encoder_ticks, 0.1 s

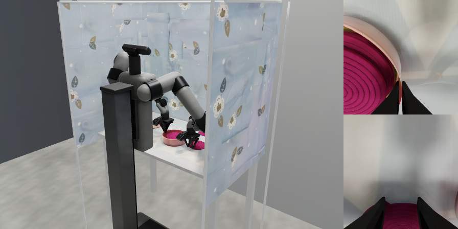R joints -9 50 -38 -119 -62 -39 -80, 323 -118 13, -1 0 -100, 16 99 -1, 38. L joints -55 46 -82 -104 -52 -28 -56, 329 97 57, 1 -1 -100, 1 100 -1, 3. Camera -1073 -1116 852, 72 60 -34, 64 -77 0
1943,2612,1618,690,1346,1602,1140,38,1425,2575,1111,867,1457,1725,1411,3

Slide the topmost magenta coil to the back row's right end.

1941,2599,1621,699,1355,1630,1129,40,1426,2573,1110,865,1457,1726,1411,0
